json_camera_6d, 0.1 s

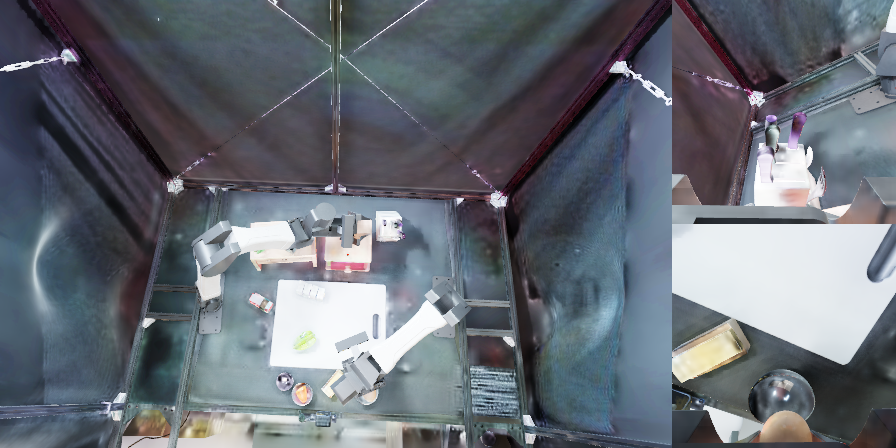R 90 472 1164, 0 39 92, 93 -34 14, 39. L 99 7 1295, 96 2 29, -5 99 11, 44. Camera 1345, 0 -39 -92
{"right": {"position": [0.090, 0.472, 1.164], "rotation": [-0.370, -0.857, 0.359, 0.929, -0.340, 0.145], "gripper": 0.039}, "left": {"position": [0.099, 0.007, 1.295], "rotation": [0.284, 0.116, -0.952, -0.049, 0.993, 0.106], "gripper": 0.044}}

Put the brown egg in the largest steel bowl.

{"right": {"position": [0.090, 0.472, 1.164], "rotation": [-0.369, -0.857, 0.359, 0.929, -0.340, 0.145], "gripper": 0.024}, "left": {"position": [0.102, -0.006, 1.284], "rotation": [0.254, 0.136, -0.958, -0.022, 0.991, 0.135], "gripper": 0.044}}
